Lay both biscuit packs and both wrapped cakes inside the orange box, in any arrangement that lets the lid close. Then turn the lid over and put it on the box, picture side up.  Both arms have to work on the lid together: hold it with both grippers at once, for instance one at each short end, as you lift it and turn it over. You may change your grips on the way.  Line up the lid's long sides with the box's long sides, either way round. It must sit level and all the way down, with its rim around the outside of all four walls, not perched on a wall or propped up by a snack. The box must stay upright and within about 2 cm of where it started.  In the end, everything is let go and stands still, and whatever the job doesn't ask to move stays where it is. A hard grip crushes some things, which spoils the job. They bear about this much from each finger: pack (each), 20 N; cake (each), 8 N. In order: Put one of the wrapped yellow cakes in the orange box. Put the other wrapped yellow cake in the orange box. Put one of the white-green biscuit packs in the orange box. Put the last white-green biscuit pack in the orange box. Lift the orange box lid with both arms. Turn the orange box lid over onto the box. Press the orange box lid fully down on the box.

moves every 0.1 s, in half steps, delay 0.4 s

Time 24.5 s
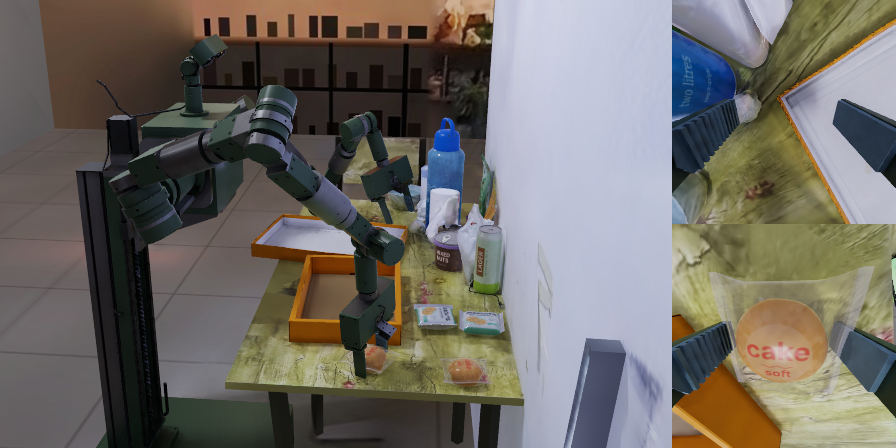C520 R517704605507599510450512414086e471573553 L545689789532594494428520433086e490683837

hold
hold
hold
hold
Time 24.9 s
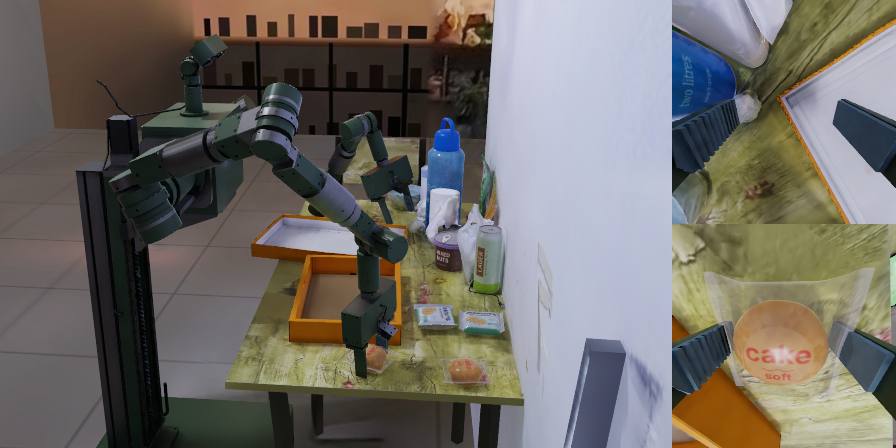C520 R517704605505600508450510414084e472572555 L545689789532594494428520433086e490683837

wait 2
R500488500
R500474500
R500446500
R500422500
R502424516500498500500
R503432532500496500500
R505458568500490500500
R506484598500484498500
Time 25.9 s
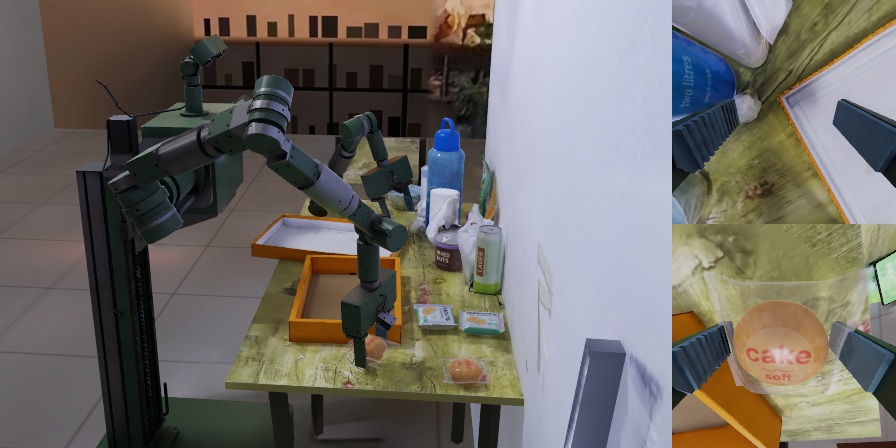C520 R517696605505600508450510414084e470569555 L545689789532594494428520433086e490683837

R504496616500482500500
R505500624500480500500
R505500626500480500500
R505500628500480500500
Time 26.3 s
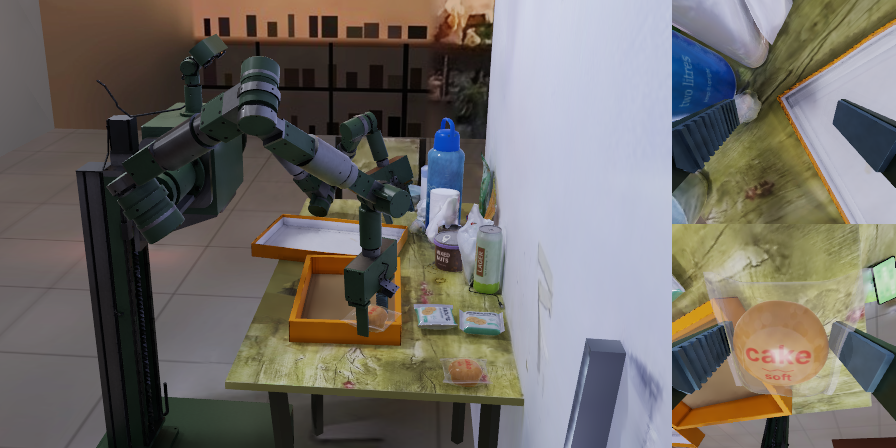C520 R518684615505600508455510411084e468563560 L545689789532594494428520433086e490683837

R503500626498480500500
R503502628498482500500
R501502629500482500500
R503500628500480500500
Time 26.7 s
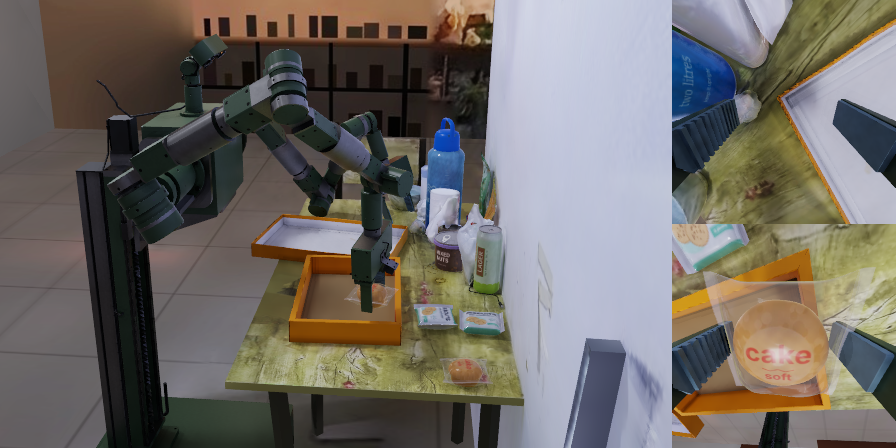C520 R519684642504599509468510406084e479563578 L545689789532594494428520433086e490683837

R502504620500480502500
R502506618500482502500
R499516587500488500500
R498524555500492500500
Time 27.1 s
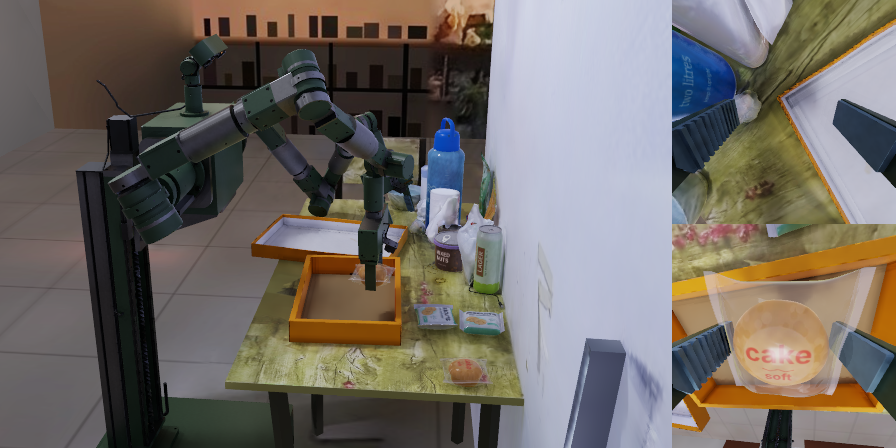C520 R521683672503600509483510402084e488567602 L545689789532594494428520433086e490683837

R501528526
R499530508
R500516500
R500504500
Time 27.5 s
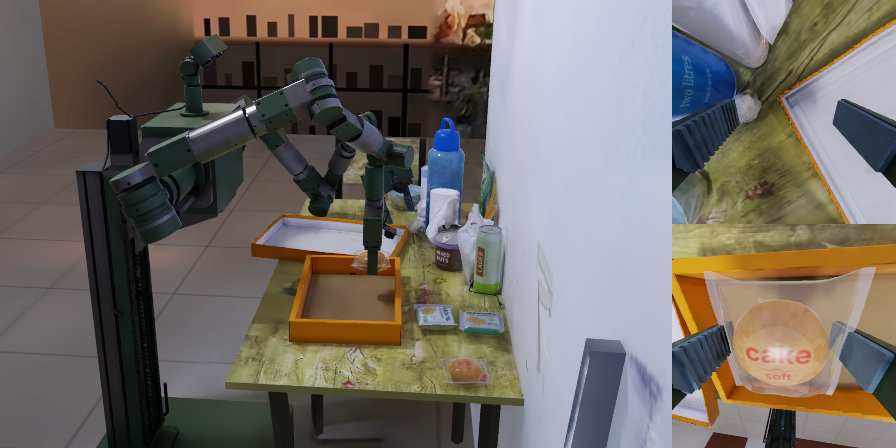C520 R521685691501600510492510401084e492572616 L545689789532594494428520433086e490683837

hold
hold
R500510498
R500518500
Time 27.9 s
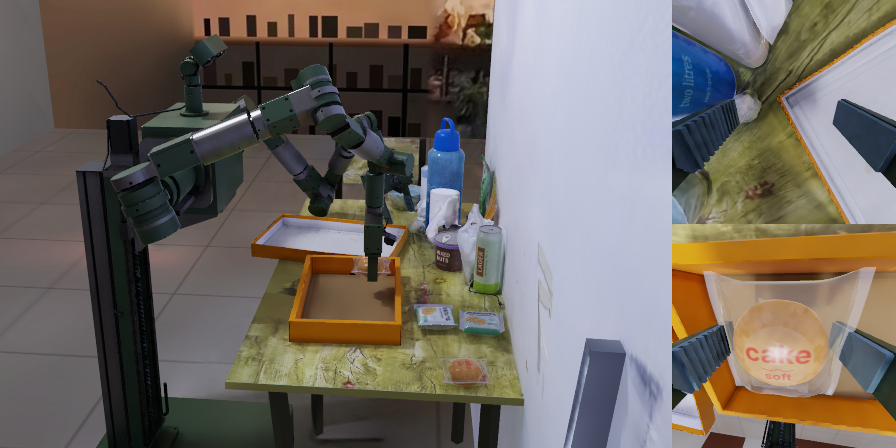C520 R521690692500600510493510401084e494576619 L545689789532594494428520433086e490683837

R500534500
R500548500
R500544500
R498536500
R498526500
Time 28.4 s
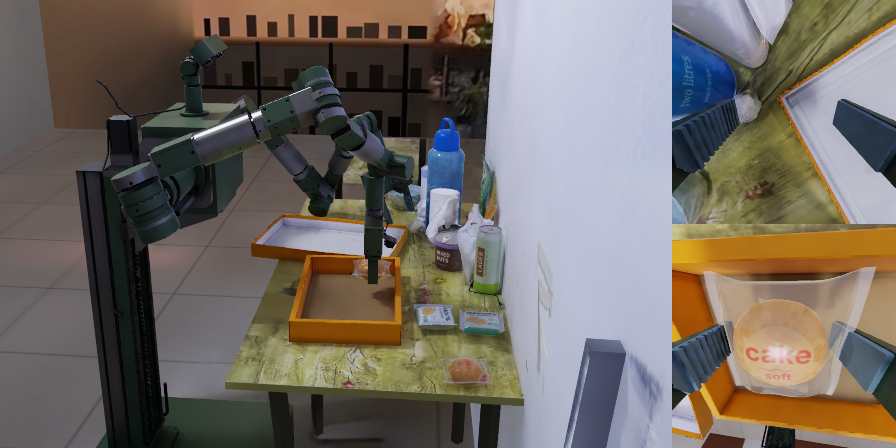C520 R521694692501600510493510401084e495578619 L545689789532594494428520433086e490683837

R500518500e510522495
R500508500500500500504e507516493
R498502502
hold
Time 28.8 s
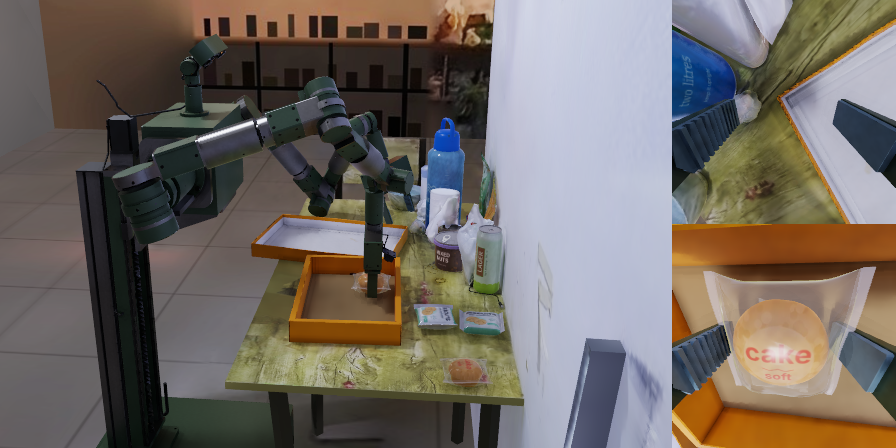C520 R521702692500600509493509401084e497582620 L545689789532594494428520433086e490683837

hold
hold
hold
R500502502504500500500
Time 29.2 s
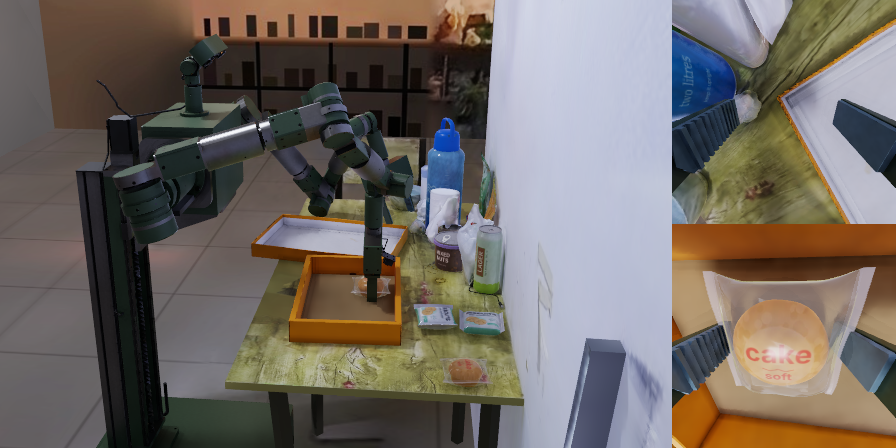C520 R521703692501600509494510401086e498585619 L545689789532594494428520433086e490683837

R500504502508500499500
R500498500512500499500
R500492502516500498500
R502486496520500500500
R501480492524500500500
R501488494516500498500
R502498496
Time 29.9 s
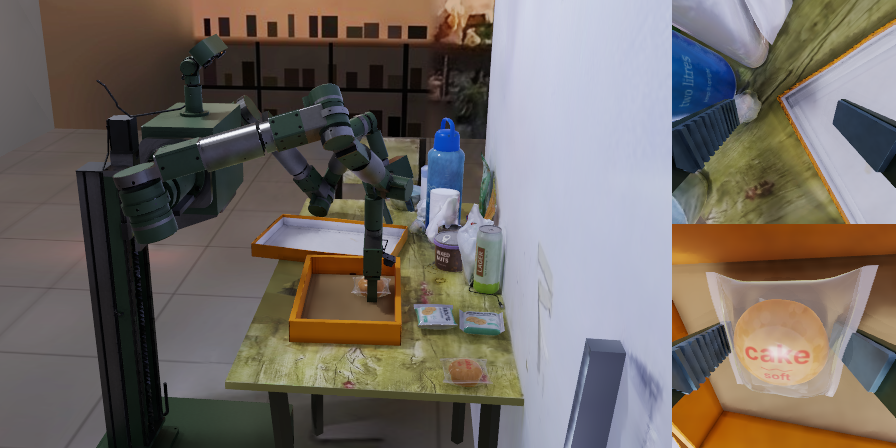C520 R521703693502598517493517402086e498585614 L545689789532594494428520433086e490683837

hold
hold
hold
R500486498
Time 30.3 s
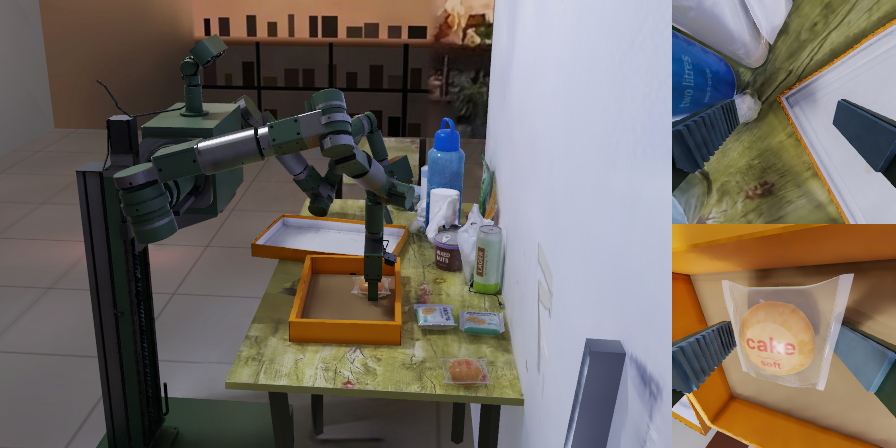C520 R521700691502596528493528404086e498585604 L545689789532594494428520433086e490683837

R499474494
R500448484
R500424476
R511436455
R522456437
R535480410
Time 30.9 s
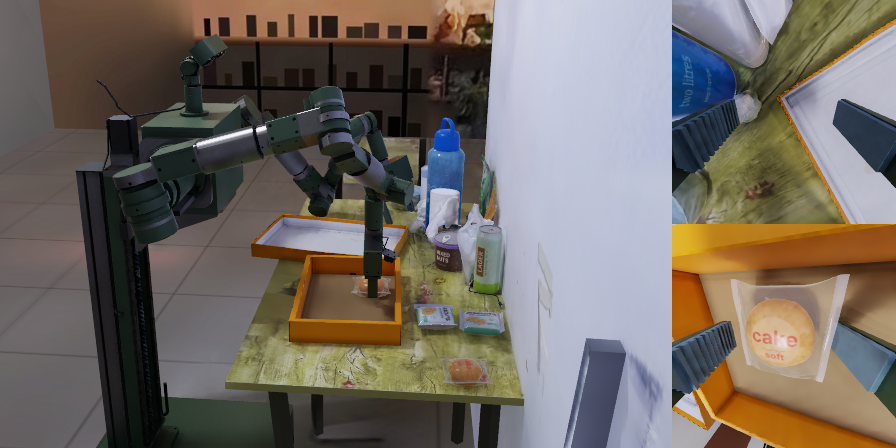C520 R521695690502596528494528404086e496582601 L545689789532594494428520433086e490683837

R545494393
R550500384
R552500382
R552502380500500500500
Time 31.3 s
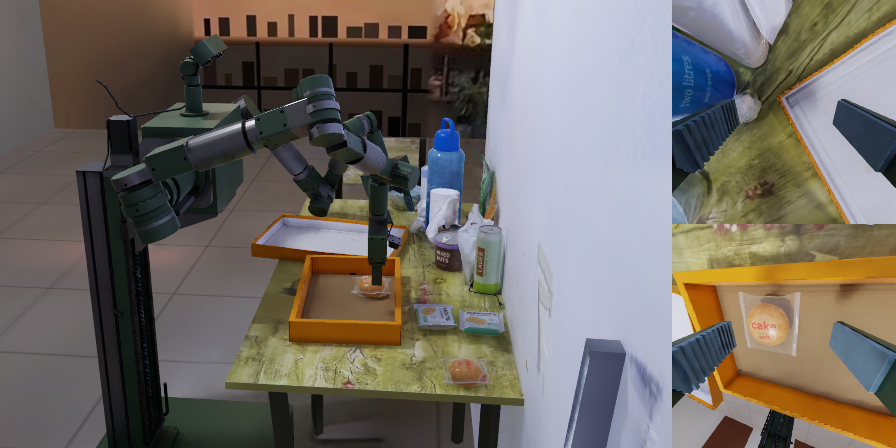C520 R524684677502596529495529404086e492578589 L545689789532594494428520433086e490683837

R552502380
R550502382
R550502380
R548502382
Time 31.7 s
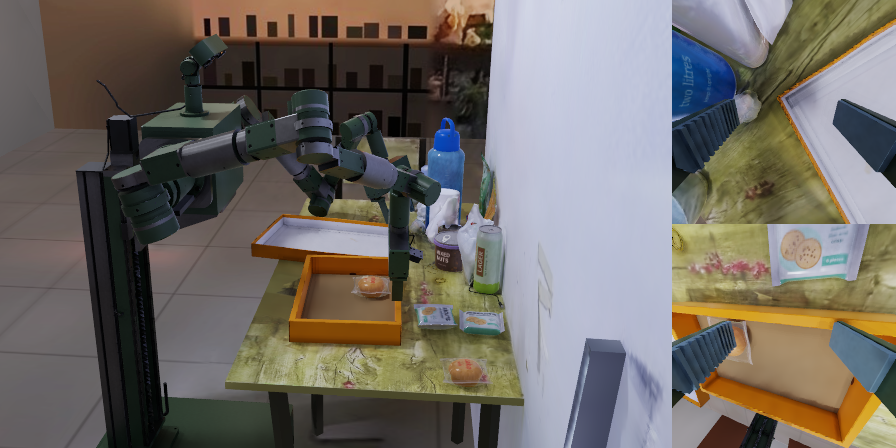C520 R536684652502596528496528404086e487582572 L545689789532594494428520433086e490683837

R550502382500500500500
R550502382
R550500384
R547502389
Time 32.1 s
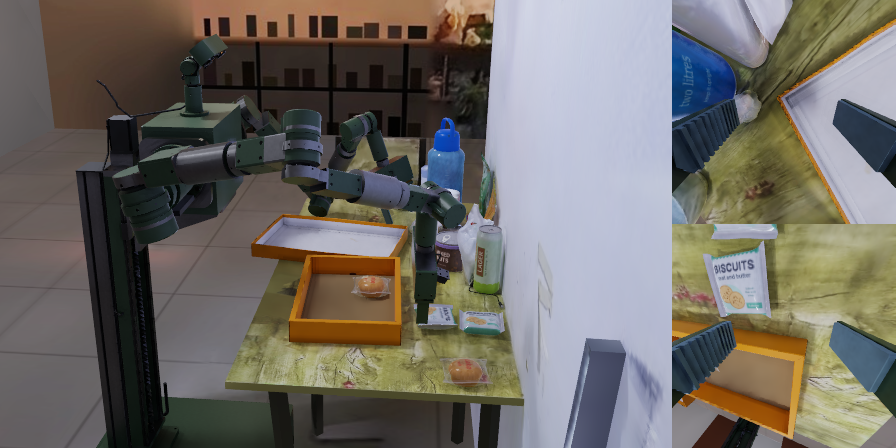C520 R547685626502596528496528404086e483588560 L545689789532594494428520433086e490683837

R543504393
R536508418500500500500
R525514445
R512520477
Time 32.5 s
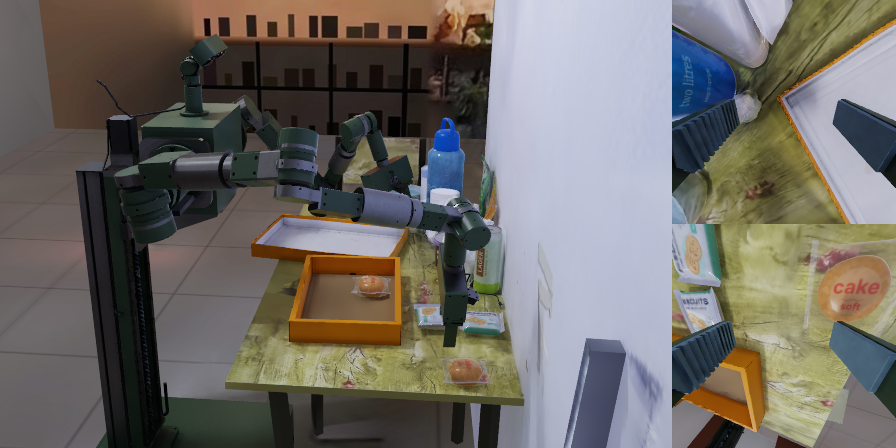C520 R556685604501596528497528404086e481593554 L545689789532594494428520433086e490683837

R504524500
R500514504
R500504500
hold
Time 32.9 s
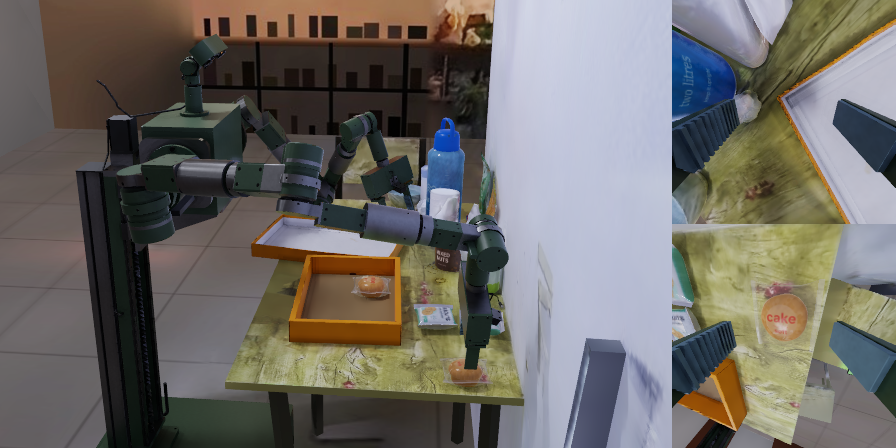C520 R563687588501596528496528404086e482598553 L545689789532594494428520433086e490683837

hold
R500512504
R499522510
R499530512
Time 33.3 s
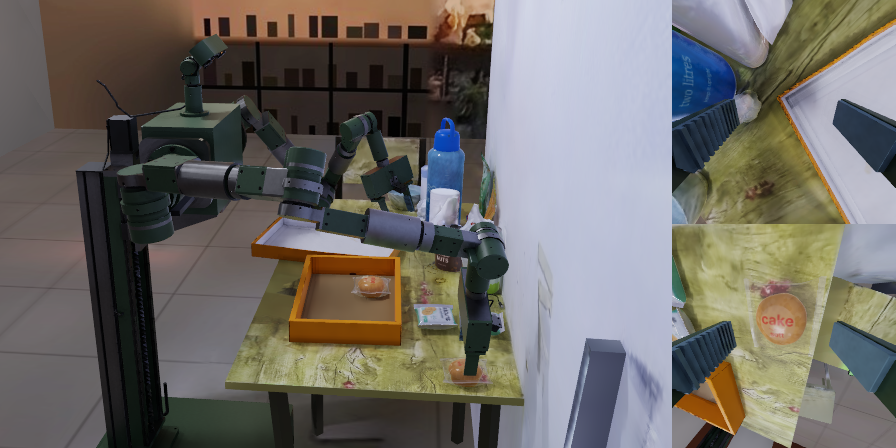C520 R562690588500596528496528404086e483600554 L545689789532594494428520433086e490683837

R501532512
R499532510
R499530508
R501526506
R501524506
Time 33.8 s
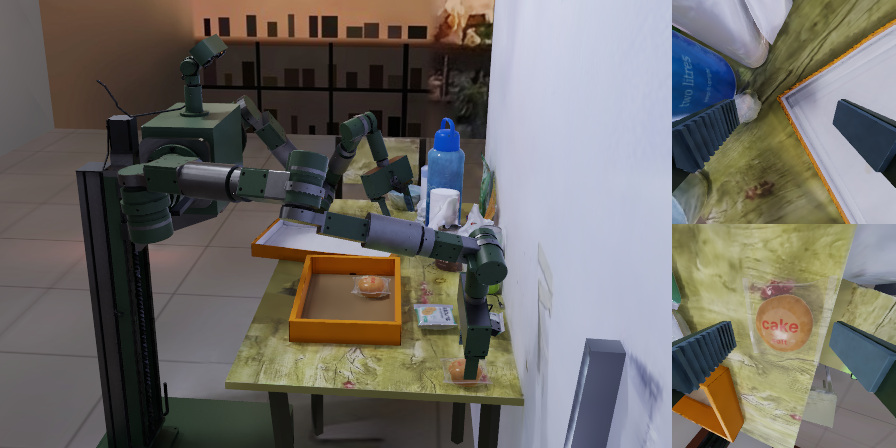C520 R563695591501596528496528404086e484602554 L545689789532594494428520433086e490683837

R499516510496500500500
R499510510490500501500
R501508508486500501500
R501510506486500499500
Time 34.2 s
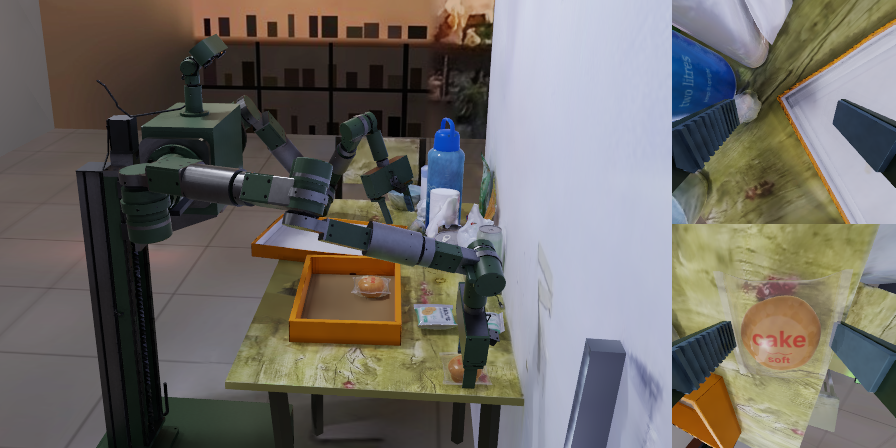C520 R563700593501596528497528404086e485604556 L545689789532594494428520433086e490683837

R500510504484498500500
R500508502484500502500
R502506504488500501500
R500504502492498499500
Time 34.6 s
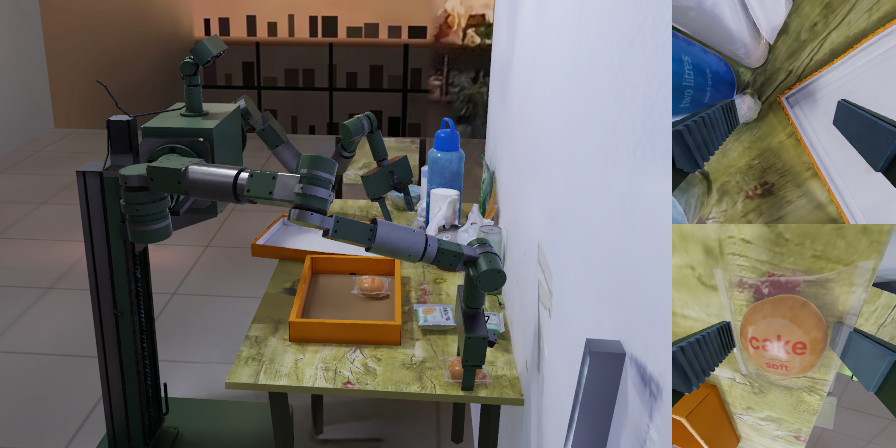C520 R563702594500598521496521402086e487604559 L545689789532594494428520433086e490683837

R500502500496500498495
R500500500500500500495
hold
hold
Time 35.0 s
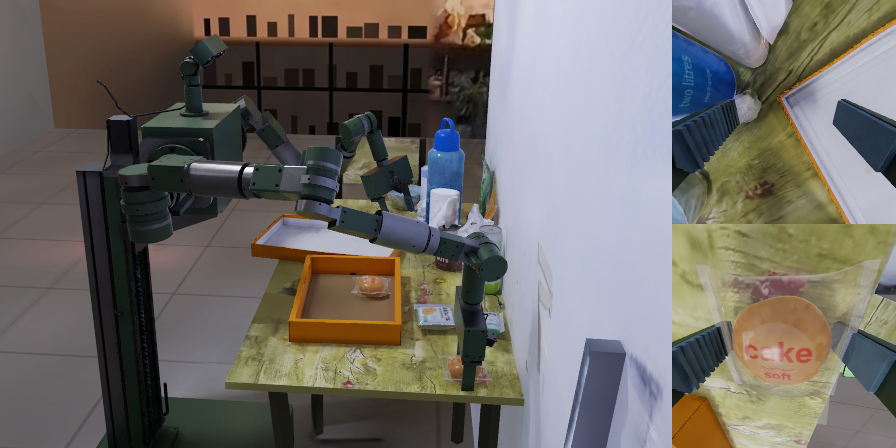C520 R563704595500599510497510401086e490602563 L545689789532594494428520433086e490683837

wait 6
R500486500
R500472500
R500442500
R500418500
R492420517
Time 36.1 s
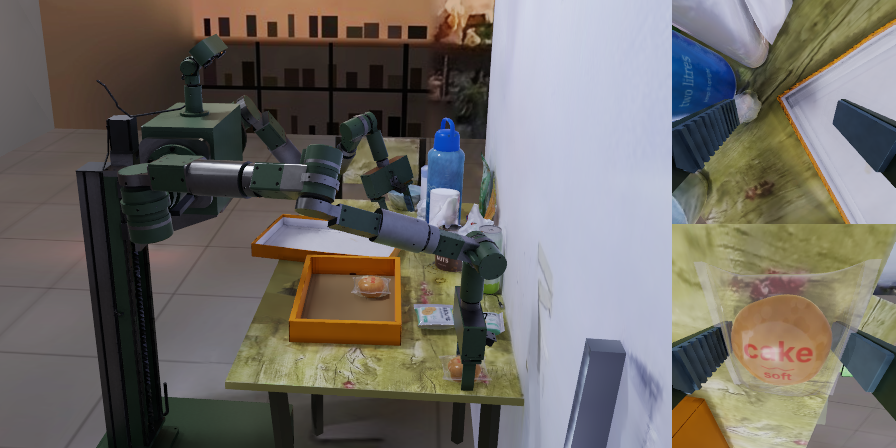C520 R563703595500600510497510401084e489600563 L545689789532594494428520433086e490683837

R481432532
R458462563
R441486587
R434496597500502500500
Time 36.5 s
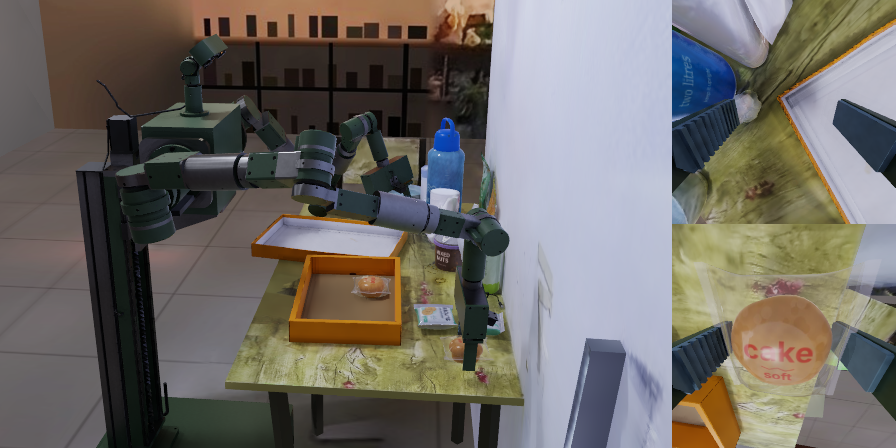C520 R562691595500600510497510400084e488594563 L545689789532594494428520433086e490683837

R428498606
R428498606
R428498606
R427498608
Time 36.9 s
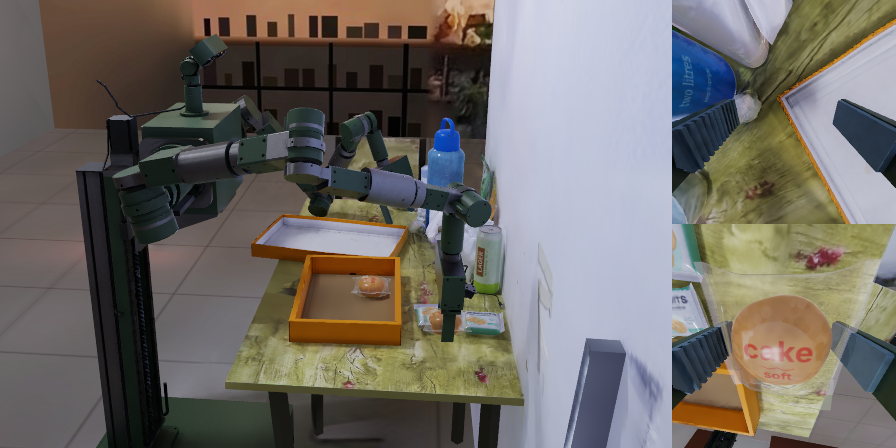C520 R550684613500599510495510401084e485584565 L545689789532594494428520433086e490683837

R428498606
R429498608
R427500608
R427500610
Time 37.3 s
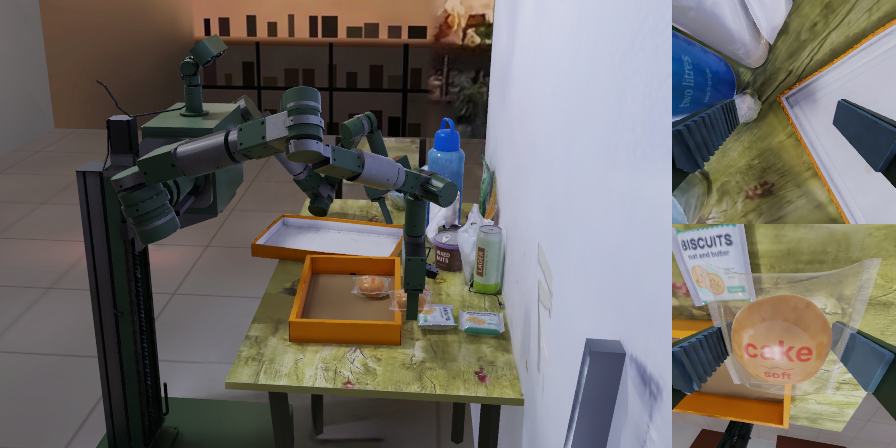C520 R536684633500599510495510401084e485577571 L545689789532594494428520433086e490683837

R425500608498500500500e506466594
R427500608e502468600
R427500608
R428502602
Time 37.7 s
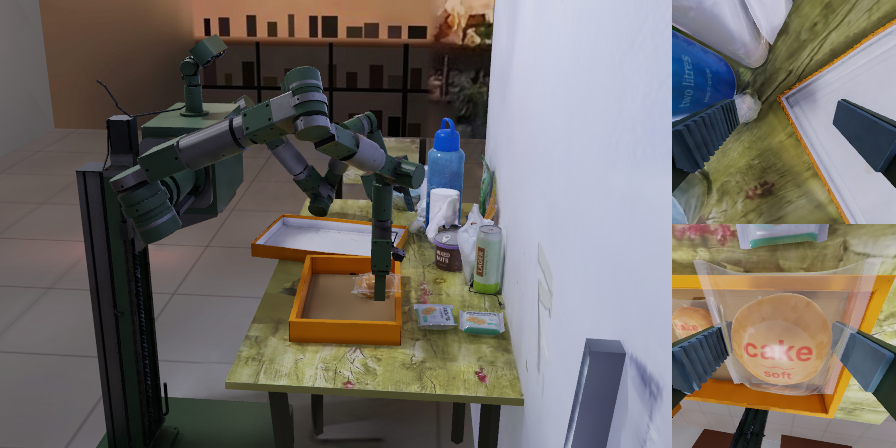C520 R521684656500600510495510401084e487571585 L545689789532594494428520433086e490683837

R432504600
R448514576
R463522552
R482528524
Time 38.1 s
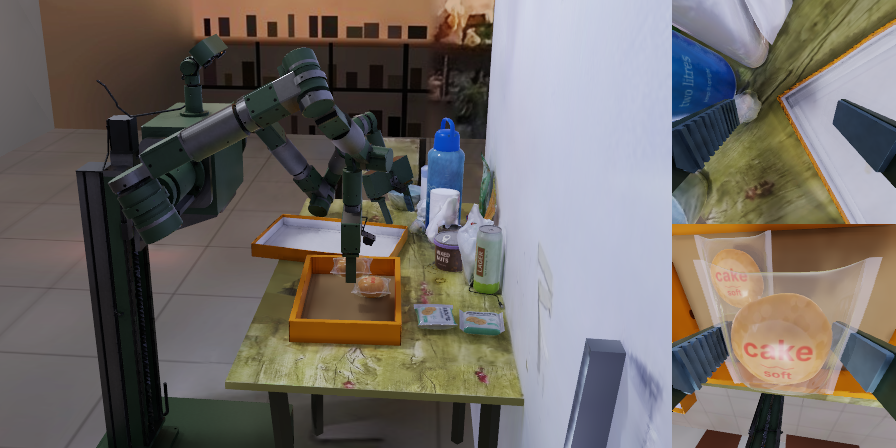C520 R506684679500600509494509401084e488566605 L545689789532594494428520433086e490683837

R496532504
R500518500
R500504500
hold
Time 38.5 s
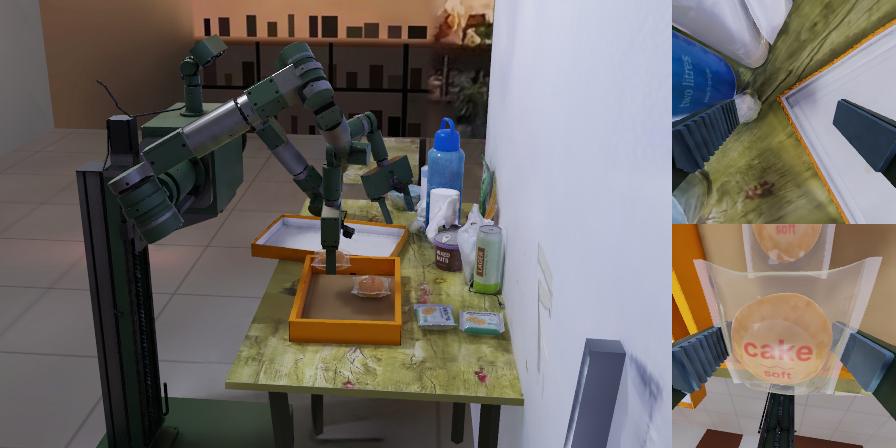C520 R495687694500600509495509401084e488565620 L545689789532594494428520433086e490683837

hold
R498510500
R500518502
R500534500
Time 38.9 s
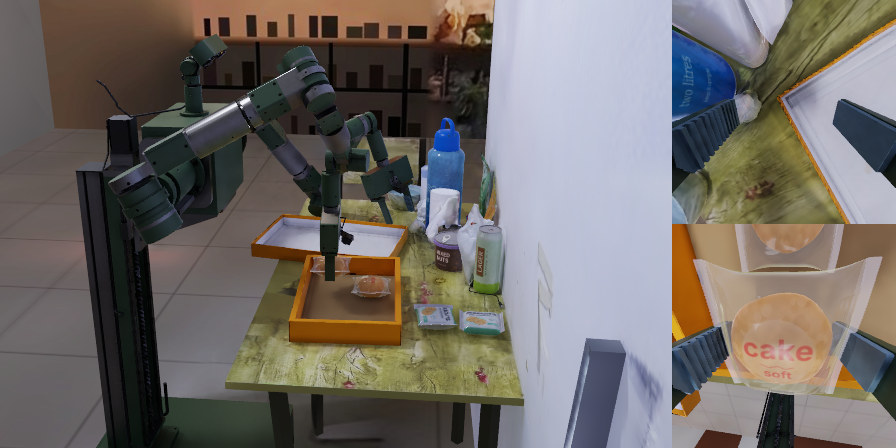C520 R495690694500600509495509401084e489567622 L545689789532594494428520433086e490683837

R500548500
R500544500
R498536500
R498526500e516528496
R498518500e515526490
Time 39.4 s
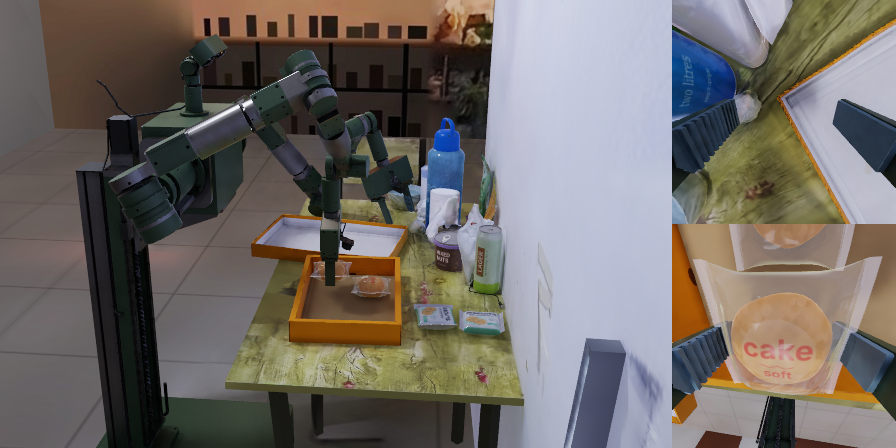C520 R495697694500600509495509401084e490570624 L545689789532594494428520433086e490683837

R498508500500502500504
hold
hold
hold
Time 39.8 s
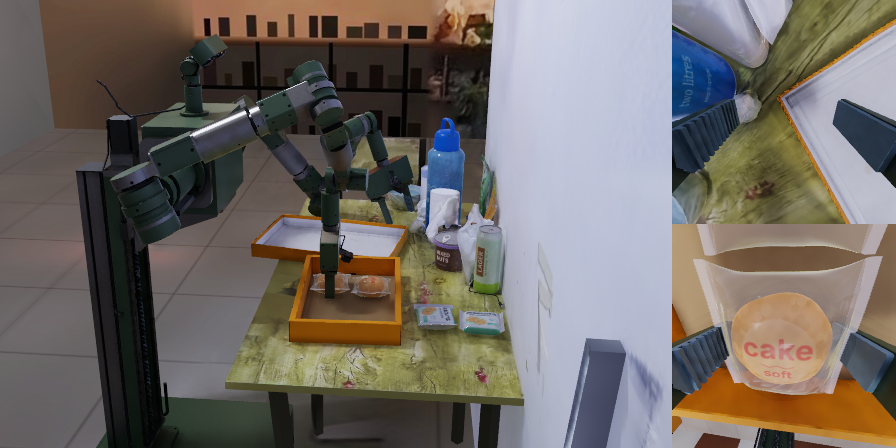C520 R495703694500600509495509401084e493575625 L545689789532594494428520433086e490683837

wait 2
R502502500504500500500
R500504502508500499500
R500498502512500499500
R500492502516500498500e507506453
R502486496522500500500e507506435
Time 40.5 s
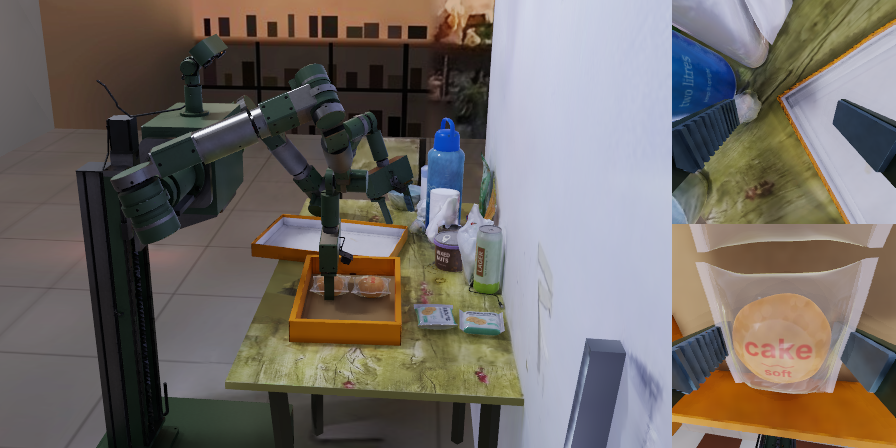C520 R495703695501599510494510401086e493576624 L545689789532594494428520433086e490683837

R501482490526500499500
R501488494514500499500
R502496498
hold
